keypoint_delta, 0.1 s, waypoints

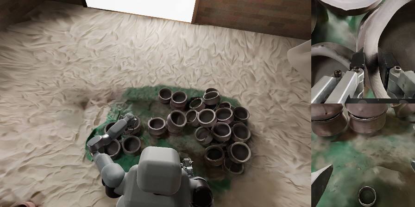R 248 1377 380, -6 58 81, 100 0 8, 101. L -264 1455 674, -20 97 12, 40 -3 92, 17. Camera 1626, 1 83 56, 100 -1 0

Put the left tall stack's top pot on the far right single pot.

L499506498492500483505499513
